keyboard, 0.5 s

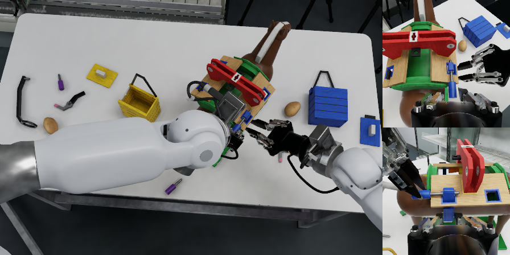R 144 907 347, -68 50 54, 62 1 78, 20. L 103 853 314, 33 86 38, 75 0 -66, 26. Camera 1081, 0 94 35, 100 0 0

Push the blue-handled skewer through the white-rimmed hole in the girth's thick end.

R> a1 z13
